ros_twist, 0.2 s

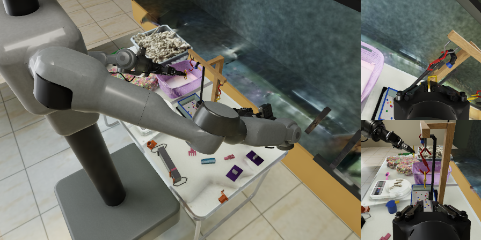R 559 -215 236, 2 87 -49, 100 -2 0, 19. L 515 56 268, 85 -34 -40, -3 -80 61, 7. Camera -15 -706 1059, 35 53 -77, 83 -55 0

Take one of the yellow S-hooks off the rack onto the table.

right_twist: {linear: {x: 0.000, y: 0.000, z: 0.000}, angular: {x: 0.00, y: 0.00, z: 0.00}}
right_gripper: {position: 0.018}
left_twist: {linear: {x: -0.024, y: -0.017, z: -0.035}, angular: {x: -0.03, y: 0.23, z: 0.08}}
left_gripper: {position: 0.000}
